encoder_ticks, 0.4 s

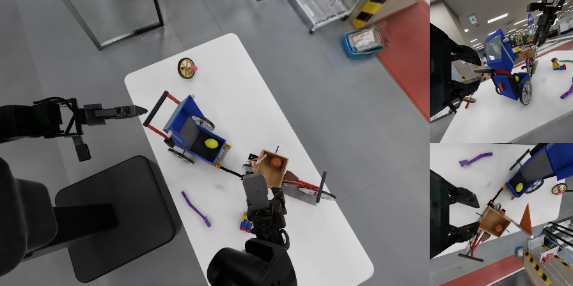R joints -91 -52 97 -92 -34 36 39, 594 -218 215, 35 31 -89, 93 -20 29, 43. L joints 47 14 -4 -154 -103 -4 -32, 352 174 257, 91 -13 -38, -31 39 -87, 37. Camera 449 -166 899, 10 22 -97, 91 -42 0
1012,1457,3149,999,1661,2461,2494,43,2587,2210,2006,296,880,1998,1679,37

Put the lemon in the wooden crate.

1052,1360,3117,830,1659,2531,2451,44,2587,2210,2006,296,880,1998,1679,38
